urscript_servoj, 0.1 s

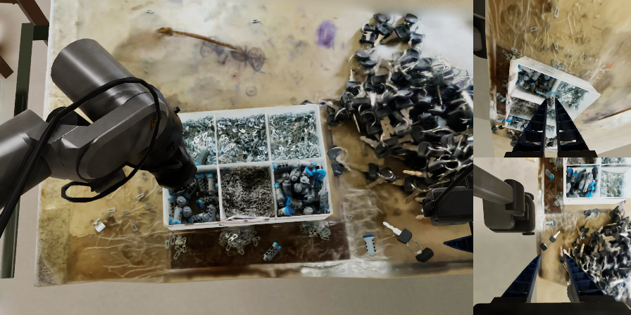R joints -105 -105 90 -111 58 -79 27, 310 -300 125, -1 26 -97, 100 3 0, 49. L joints -115 53 -100 -83 -57 -68 109, 435 80 84, 1 -15 -99, 91 41 -6, 13. Camera 203 11 830, 30 -2 -95, -6 -100 0
servoj([-1.8322, -1.8258, 1.5636, -1.9345, 1.0099, -1.3843, 0.4667]) # right
rq_move(131) # right
servoj([-2.0134, 0.9260, -1.7497, -1.4520, -0.9967, -1.1802, 1.8950]) # left
rq_move(222) # left

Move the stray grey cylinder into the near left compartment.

rq_move(128) # right
servoj([-2.0794, 0.9866, -1.7905, -1.7093, -1.0977, -1.0586, 1.5930]) # left
rq_move(255) # left
